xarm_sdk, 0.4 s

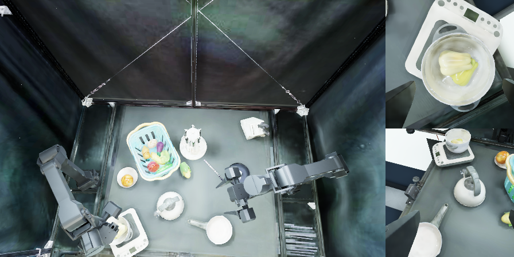R -100 -130 308, -23 73 -64, 95 30 0, 86. L -208 306 171, -10 -18 -98, -86 51 0, 86. Camera -205 -24 1218, 38 1 -92, 2 -100 0
right.set_servo_cartesian([-100.5, -129.6, 307.9, 179.6, -50.2, 107.6])
right.set_gripper_position(850)
left.set_servo_cartesian([-208.2, 305.5, 170.9, -179.8, -11.9, -120.4])
left.set_gripper_position(849)

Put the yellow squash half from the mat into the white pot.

finish()
